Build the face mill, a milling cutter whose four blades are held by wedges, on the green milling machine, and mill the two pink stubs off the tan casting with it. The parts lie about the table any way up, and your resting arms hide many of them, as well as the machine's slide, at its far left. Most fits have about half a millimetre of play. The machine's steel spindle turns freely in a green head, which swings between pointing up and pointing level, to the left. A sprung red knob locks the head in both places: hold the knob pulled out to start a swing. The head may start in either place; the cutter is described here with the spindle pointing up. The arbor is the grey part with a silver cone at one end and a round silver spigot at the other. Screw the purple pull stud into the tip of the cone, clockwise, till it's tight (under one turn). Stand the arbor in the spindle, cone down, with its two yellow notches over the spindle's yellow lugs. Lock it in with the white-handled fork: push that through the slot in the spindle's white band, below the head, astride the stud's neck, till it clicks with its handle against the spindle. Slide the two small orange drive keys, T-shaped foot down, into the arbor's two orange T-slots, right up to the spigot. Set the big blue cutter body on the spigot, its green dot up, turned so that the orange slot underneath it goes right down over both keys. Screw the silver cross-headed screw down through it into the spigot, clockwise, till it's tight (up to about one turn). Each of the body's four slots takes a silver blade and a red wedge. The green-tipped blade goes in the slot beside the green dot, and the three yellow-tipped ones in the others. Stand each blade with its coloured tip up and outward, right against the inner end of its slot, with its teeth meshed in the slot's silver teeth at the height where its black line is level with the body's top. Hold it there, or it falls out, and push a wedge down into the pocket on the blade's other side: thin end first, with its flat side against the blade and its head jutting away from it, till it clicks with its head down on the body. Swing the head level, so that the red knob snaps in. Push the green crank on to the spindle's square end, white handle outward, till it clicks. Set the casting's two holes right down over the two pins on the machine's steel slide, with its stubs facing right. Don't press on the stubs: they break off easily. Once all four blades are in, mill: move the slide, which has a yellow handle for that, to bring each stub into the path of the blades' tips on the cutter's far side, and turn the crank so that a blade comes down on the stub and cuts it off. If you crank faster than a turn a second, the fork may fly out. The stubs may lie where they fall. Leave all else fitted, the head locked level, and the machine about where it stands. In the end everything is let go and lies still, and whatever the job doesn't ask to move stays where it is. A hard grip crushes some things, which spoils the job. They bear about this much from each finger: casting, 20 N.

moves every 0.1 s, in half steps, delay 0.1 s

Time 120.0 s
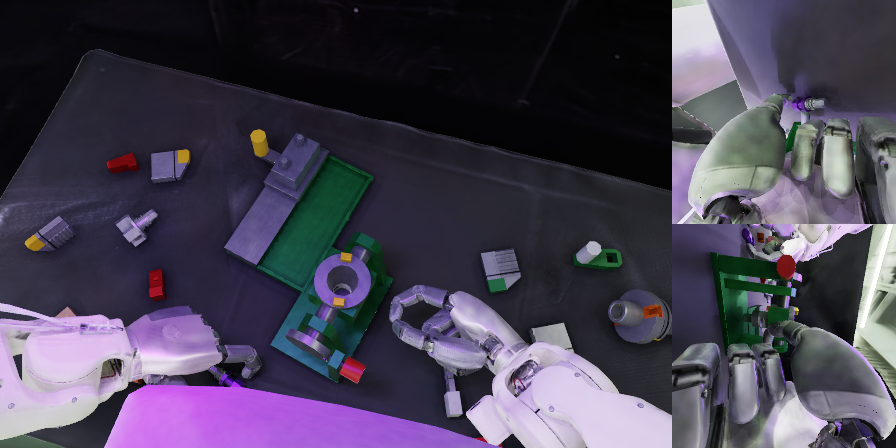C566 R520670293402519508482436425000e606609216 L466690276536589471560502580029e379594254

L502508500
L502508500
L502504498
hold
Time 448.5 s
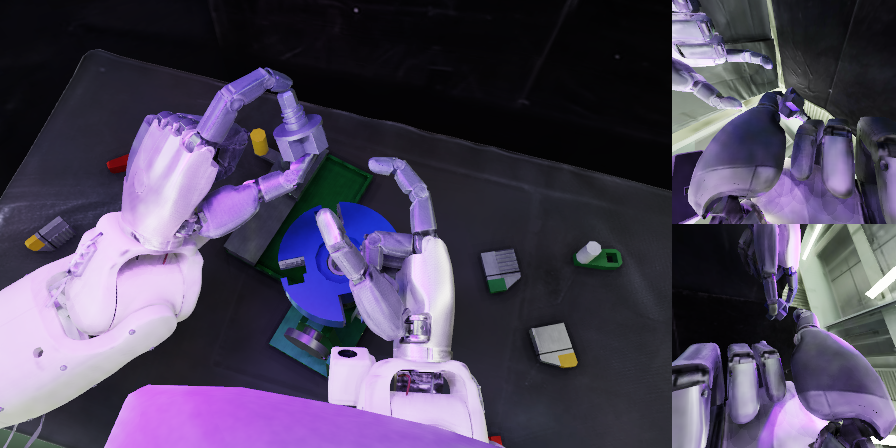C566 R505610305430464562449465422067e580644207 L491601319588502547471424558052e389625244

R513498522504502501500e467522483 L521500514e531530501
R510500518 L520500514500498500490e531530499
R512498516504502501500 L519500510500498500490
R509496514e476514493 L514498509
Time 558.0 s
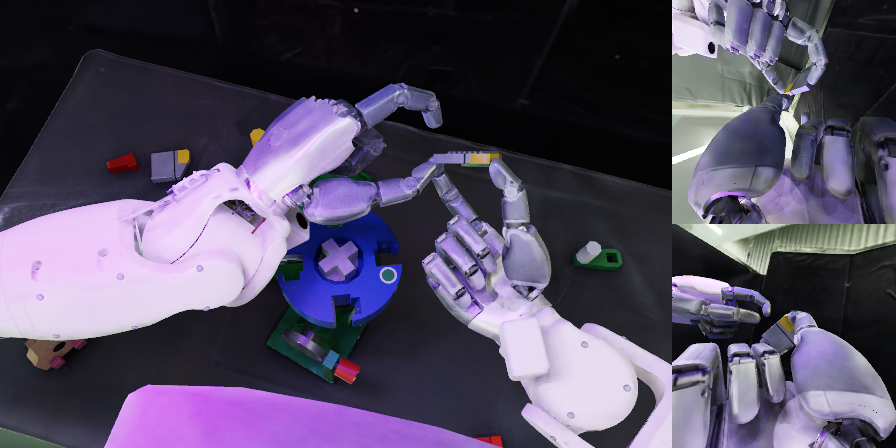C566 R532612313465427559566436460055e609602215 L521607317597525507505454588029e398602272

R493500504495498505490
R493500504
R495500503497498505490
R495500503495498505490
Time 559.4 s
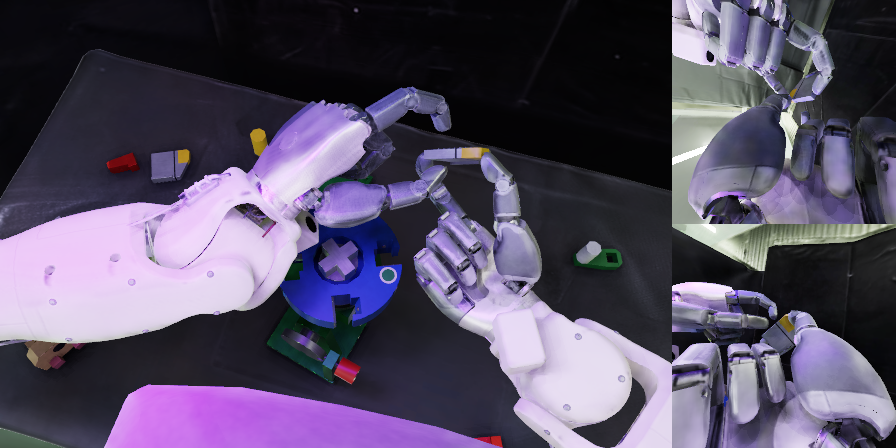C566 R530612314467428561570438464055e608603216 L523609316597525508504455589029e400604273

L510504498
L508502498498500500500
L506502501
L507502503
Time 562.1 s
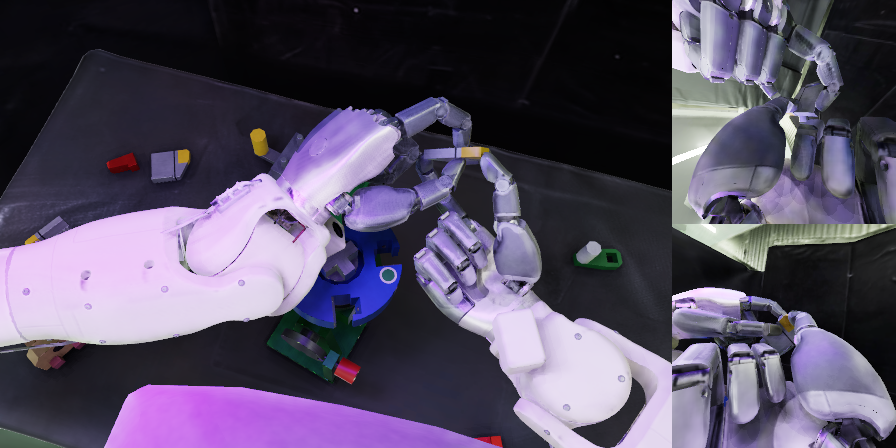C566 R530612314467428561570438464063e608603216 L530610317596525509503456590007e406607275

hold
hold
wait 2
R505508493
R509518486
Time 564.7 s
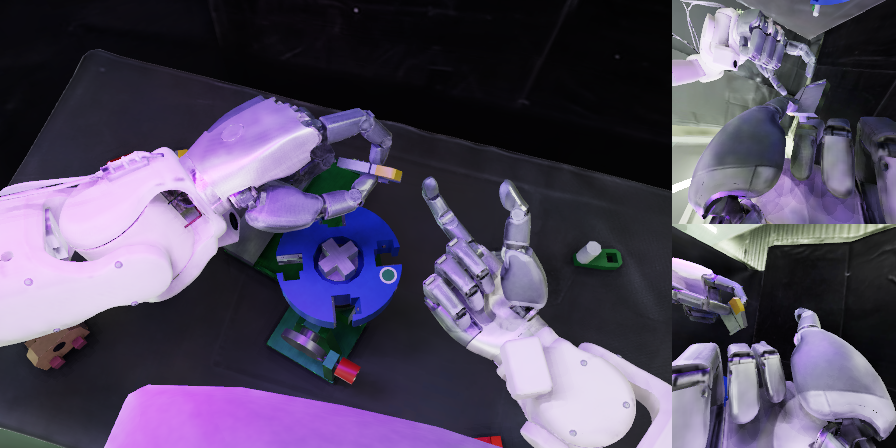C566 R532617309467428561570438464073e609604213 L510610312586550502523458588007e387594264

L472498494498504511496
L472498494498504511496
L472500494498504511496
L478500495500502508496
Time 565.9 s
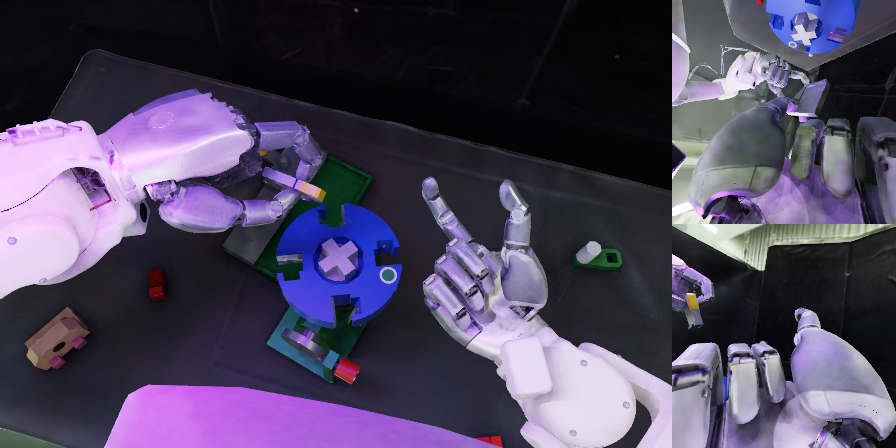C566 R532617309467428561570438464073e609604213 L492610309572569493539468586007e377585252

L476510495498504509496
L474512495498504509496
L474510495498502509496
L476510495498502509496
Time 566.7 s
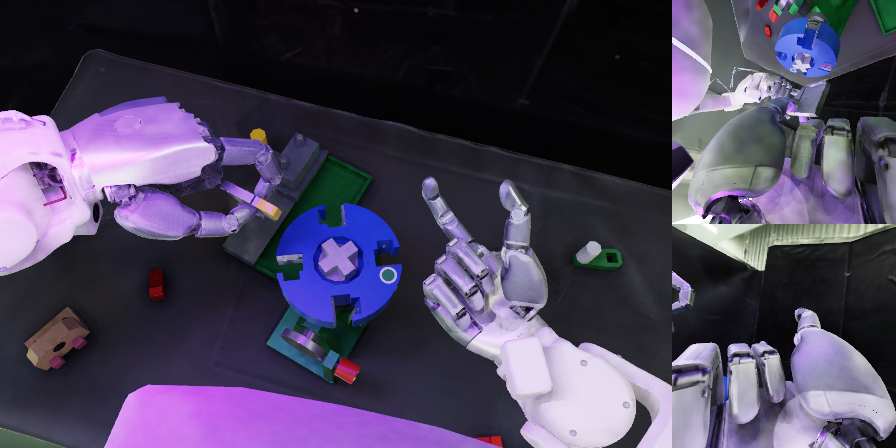C566 R532617309467428561570438464073e609604213 L482615307562577487547476585007e374583247

L485524495497502507496
L485524497497502505496
L485524497497502505496
L485524495497502507496
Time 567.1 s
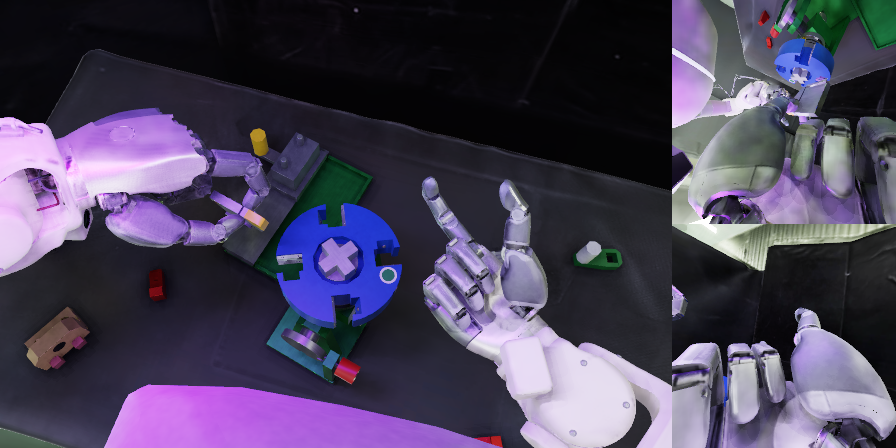C566 R532617309467428561570438464073e609604213 L479619306558580485549480585007e374583245

L485524495497502507496
L489520496
L491520498498502502496
L491524498
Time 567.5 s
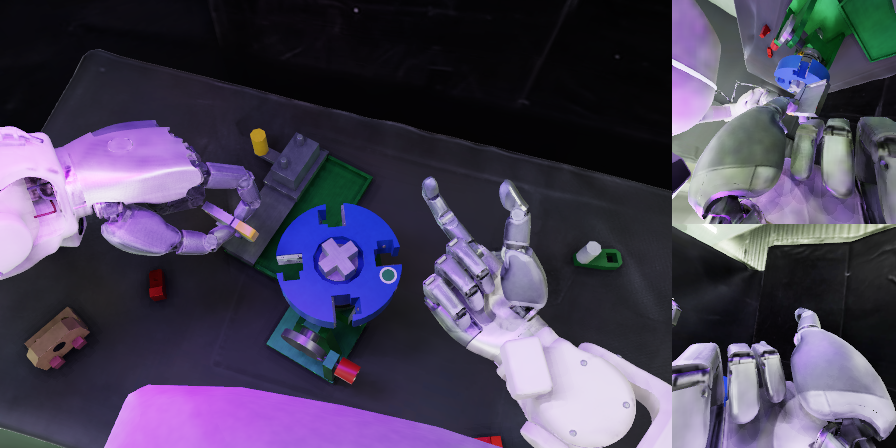C566 R532617309467428561570438464073e609604213 L476624305555582484551483584007e374583245

L491526498498502502496
L491526498497502503496
L493526497
L493528497498502502496
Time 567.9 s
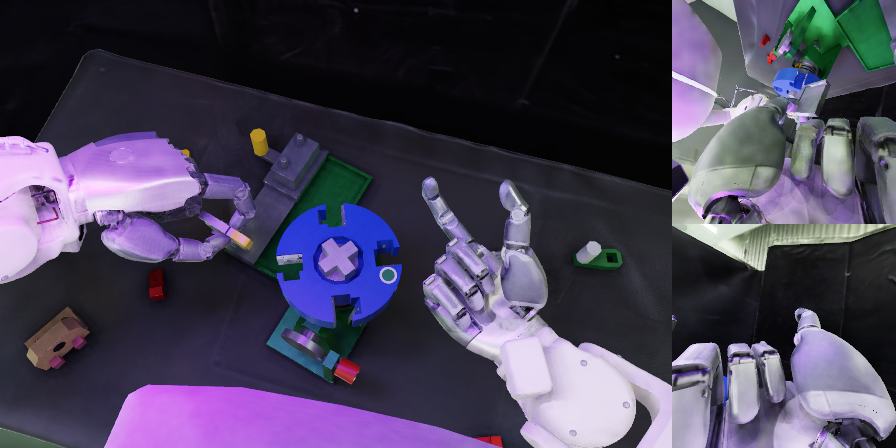C566 R532617309467428561570438464073e609604213 L474630305554582482552485584007e374583245

L493528495497502505496
L493524497
L493524497
L495526497498500502496
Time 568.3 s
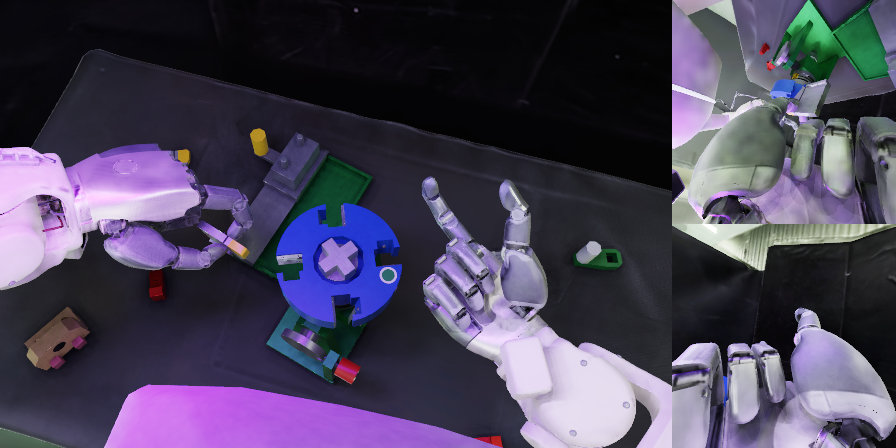C566 R532617309467428561570438464073e609604213 L472635305552583481553487584007e374584245

L495526497
L493526497498502502496
L493526497
L493526497498502502496
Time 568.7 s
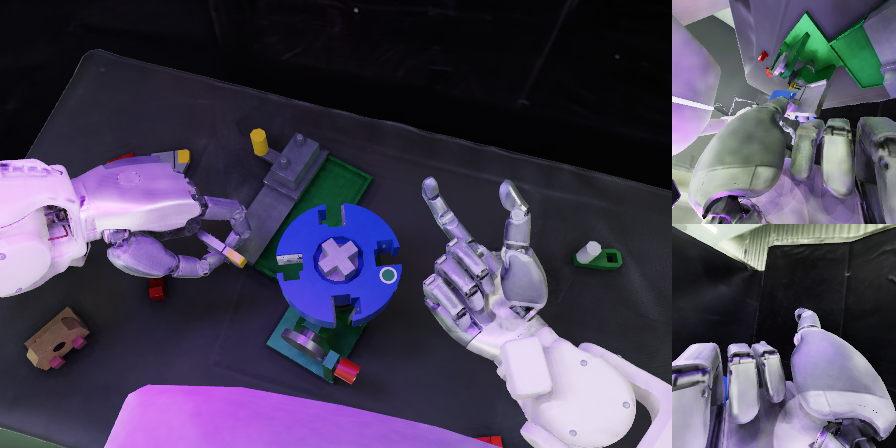C566 R532617309467428561570438464073e609604213 L471641304550584480553489584007e374585246

L493528497
L495524497497500503496
L495524497
L494526499
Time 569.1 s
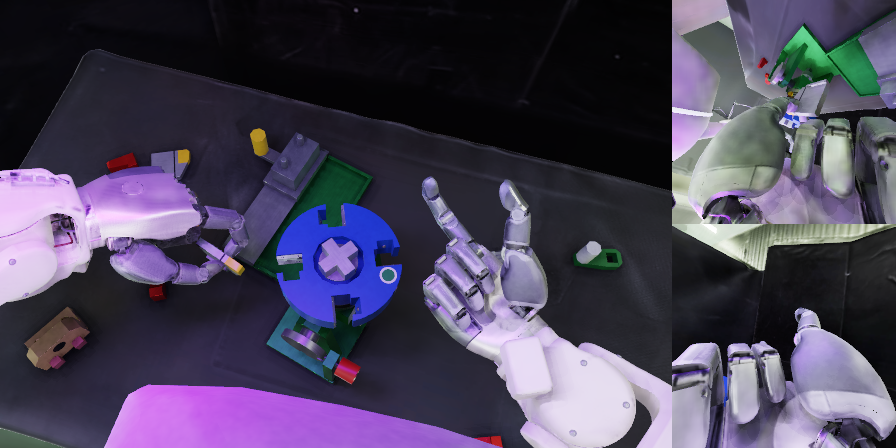C566 R532617309467428561570438464073e609604213 L469646304548585478554491584007e375586247

L493526497498502502496
L495528497
L495528497497502503496
L493526497
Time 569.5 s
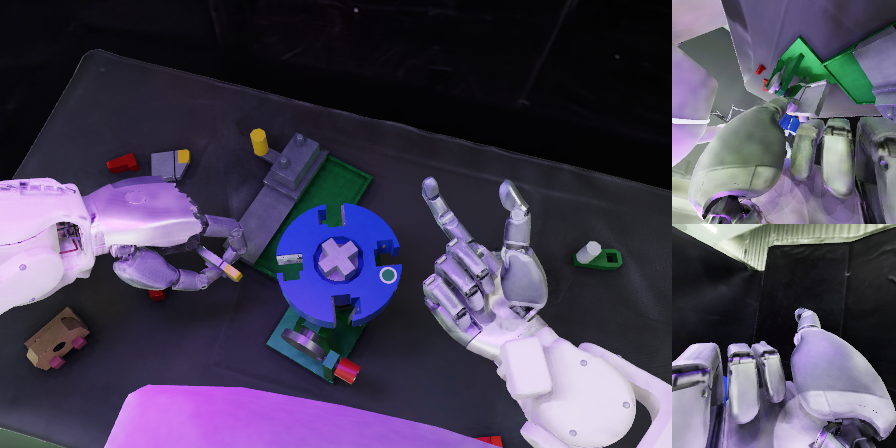C566 R532617309467428561570438464073e609604213 L468652304547585477554493584007e375587248

L493526497
L495524497498502502496
L495524497
L495526497498500502496
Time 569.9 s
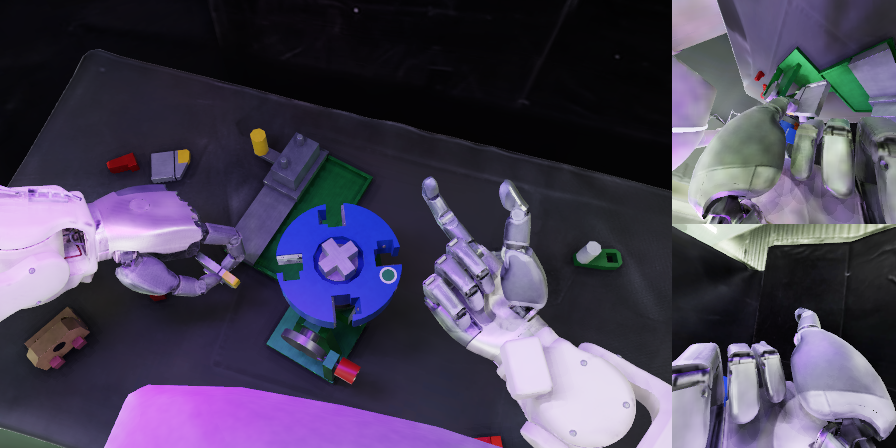C566 R532617309467428561570438464073e609604213 L467657304545586476555494583007e376588249

L495528497
L493528497498502502496
L493528497
L495526497497500503496
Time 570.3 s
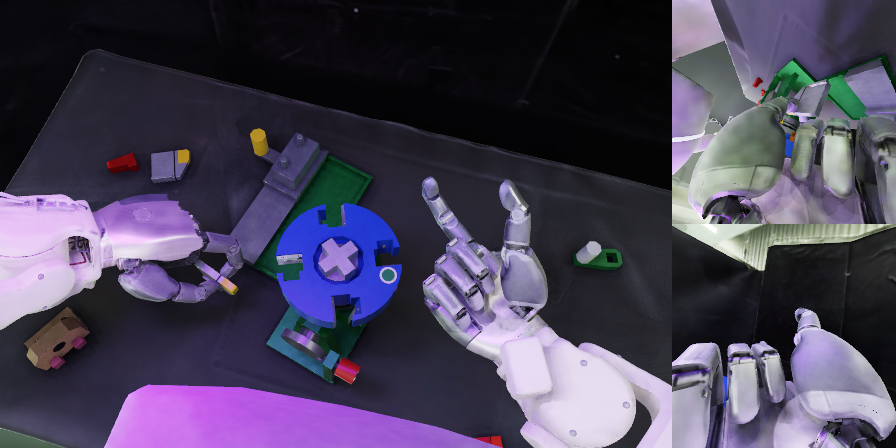C566 R532617309467428561570438464073e609604213 L465663304544586475556496583007e377590250

L495526497
L493524497
L495522497498502500496
L498520498
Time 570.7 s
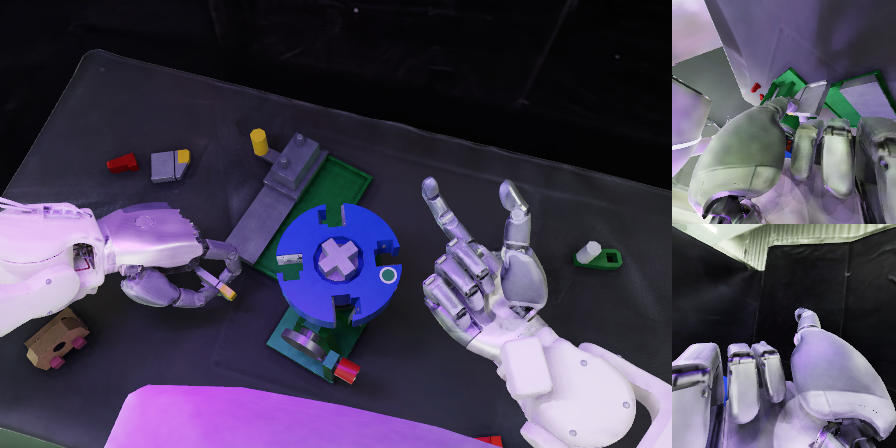C566 R532617309467428561570438464073e609604213 L464669303543587474555498583007e377591251

L500518498
L500518498
L500516498498502502496
L499514496
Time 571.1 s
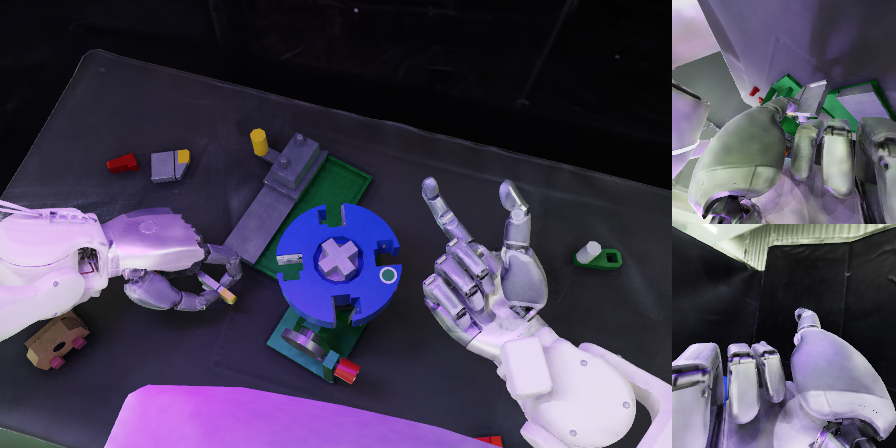C566 R532617309467428561570438464073e609604213 L463672303542587473556499583007e378593253

L500512498
L498510498
L500510498
L500510498
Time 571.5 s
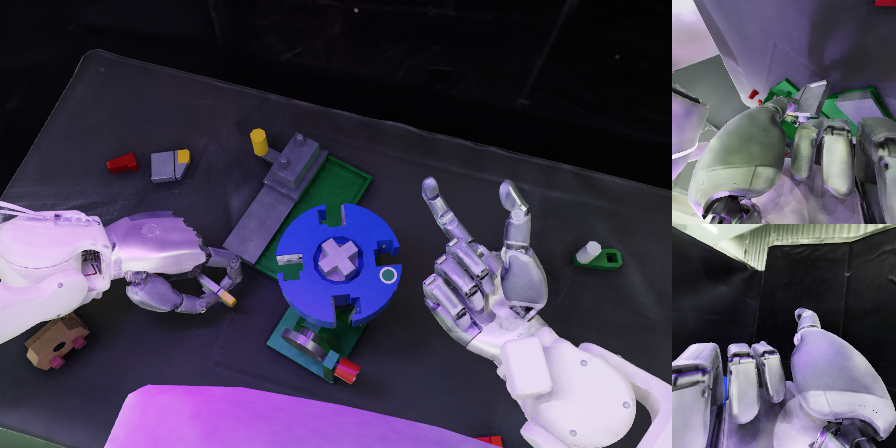C566 R532617309467428561570438464073e609604213 L463675303541587472556500583007e379594253

L500508498
L500508498
L500508498
L500506498
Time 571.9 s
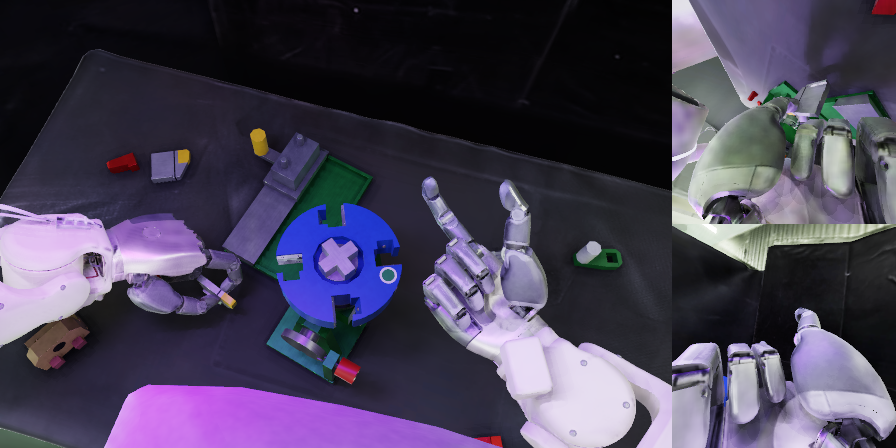C566 R532617309467428561570438464073e609604213 L463677303541587473556500583007e379595254

L500506498
L500508498
L500508498
L500506498498500502496
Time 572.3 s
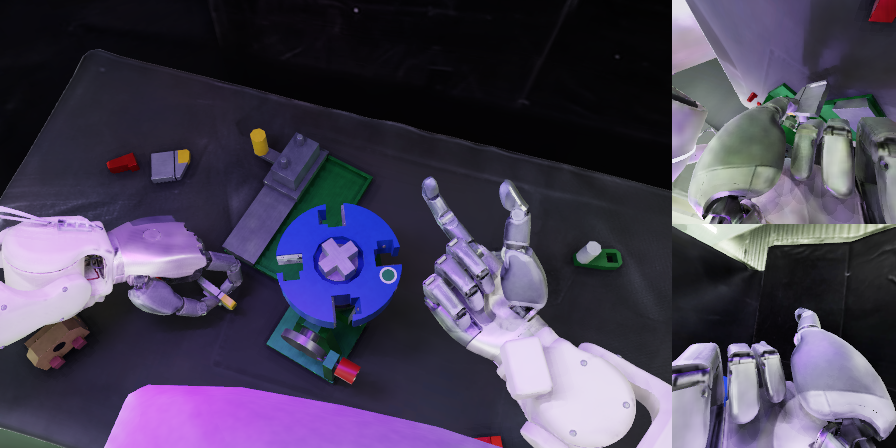C566 R532617309467428561570438464073e609604213 L462678303541587473556500583007e380595254

L500506498
L500508500
L500508500
hold
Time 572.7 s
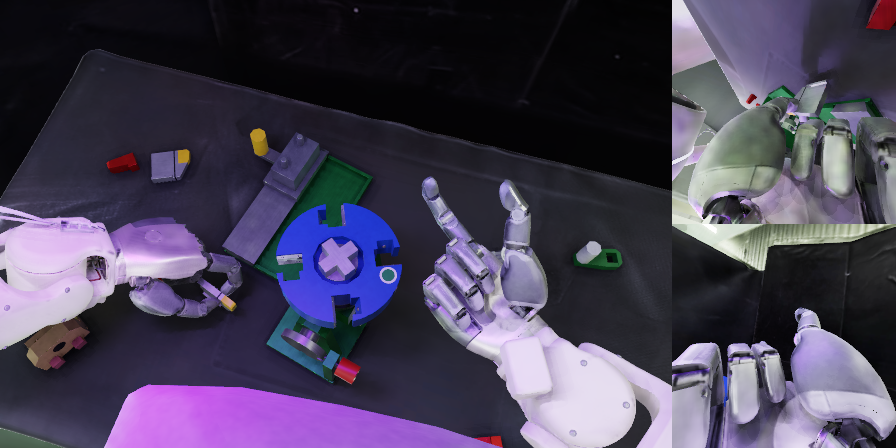C566 R532617309467428561570438464073e609604213 L462680303540587472556501583007e380596254

hold
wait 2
L500504498
L500506498
L500506500500498500496
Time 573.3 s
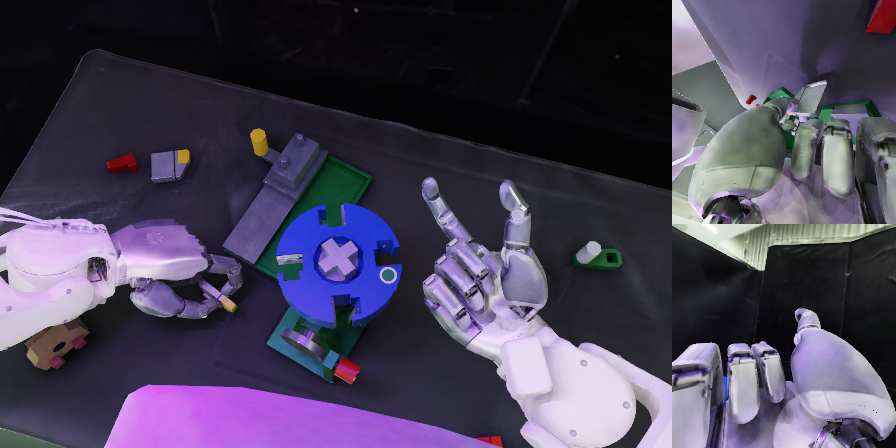C566 R532617309467428561570438464073e609604213 L462680303540587472556501583007e380596255

L500506500
L498506500500496500496
L498508500
L500508498500496500496
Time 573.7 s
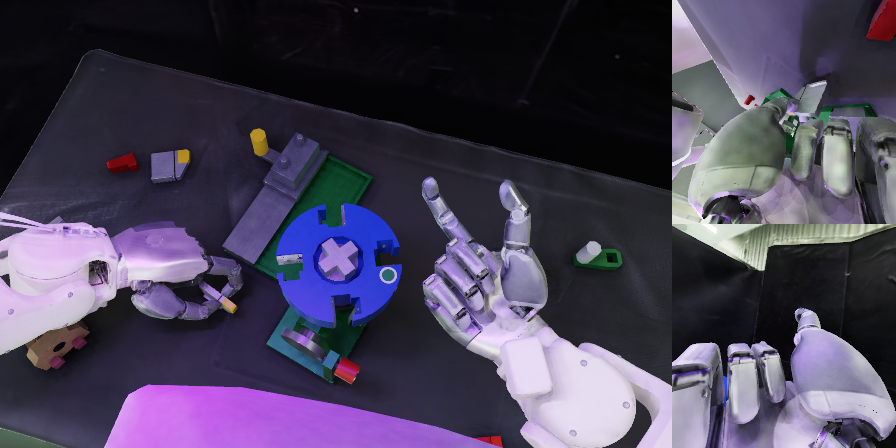C566 R532617309467428561570438464073e609604213 L462681303541587473555500584007e380596255

L500506498
L500504500
hold
hold
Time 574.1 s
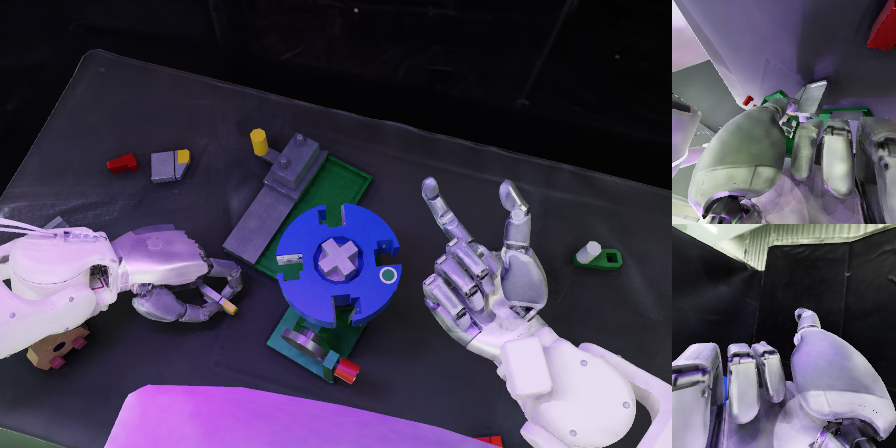C566 R532617309467428561570438464073e609604213 L462683302541587473554500584007e380597255

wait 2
L498504500
L500506500
L502504500
L500506500
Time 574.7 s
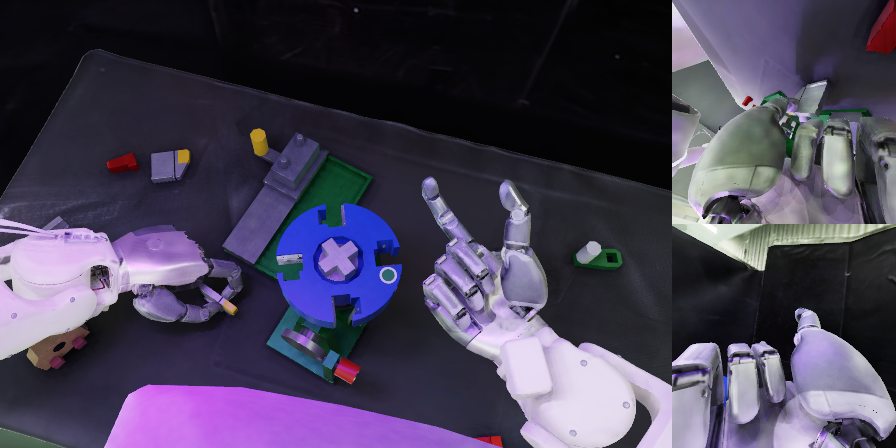C566 R532617309467428561570438464073e609604213 L462684302541587473553500585007e381597255

L500508500
L500506500
L500504500
L500506498
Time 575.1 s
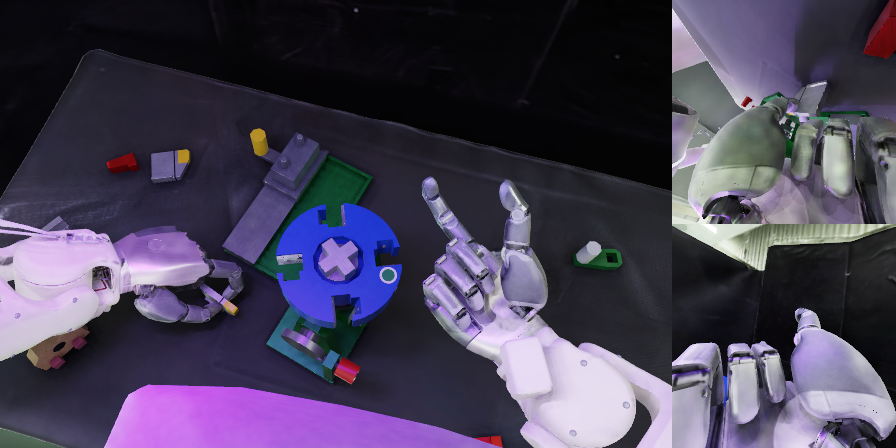C566 R532617309467428561570438464073e609604213 L462685303541587474553500585007e381598255

L500500500
hold
hold
hold
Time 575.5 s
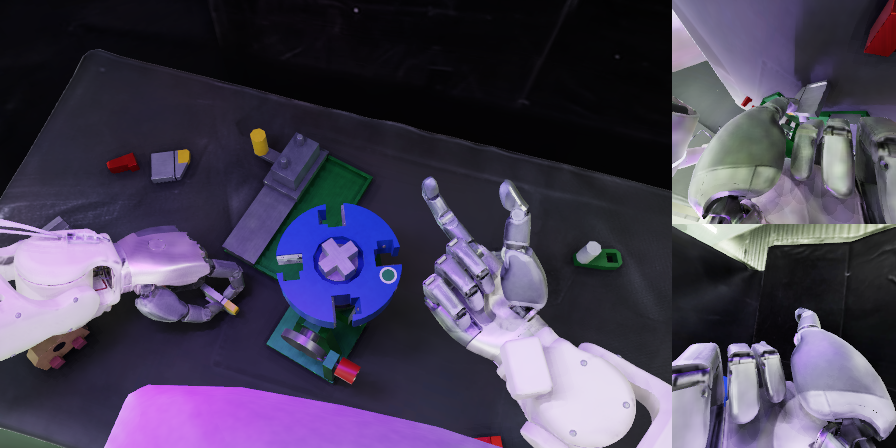C566 R532617309467428561570438464073e609604213 L462685303542587474553500585007e381598255

L500502500500500500521
L500502500500500500521
L500500500500500500513
hold
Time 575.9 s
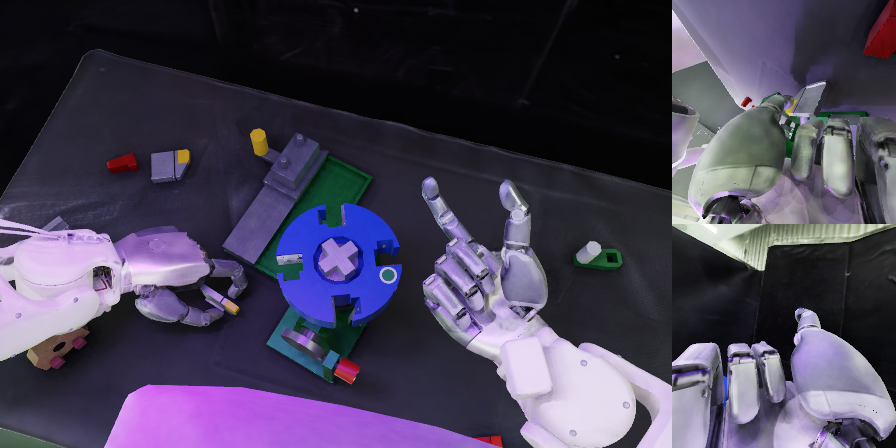C566 R532617309467428561570438464074e609604213 L462685303541587474553500585022e381598255

hold
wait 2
L486470509
L471440517
L470460521500496500500
